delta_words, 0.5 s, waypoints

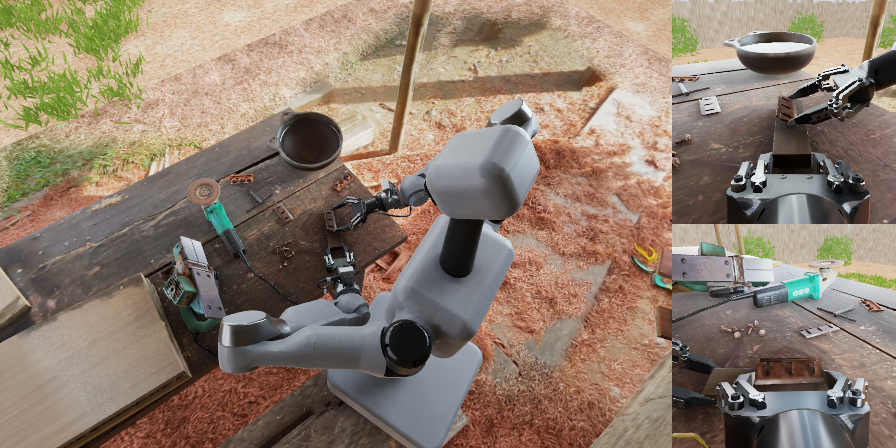R -5 1197 729, -90 40 -15, -16 0 99, 83. L 6 1216 637, -14 40 90, 99 0 16, 46. Camera 1228, 0 86 51, 100 -1 0

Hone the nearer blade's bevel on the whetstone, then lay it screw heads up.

R left 2 away 9 tipaway 0 close 21 L right 0 close 46
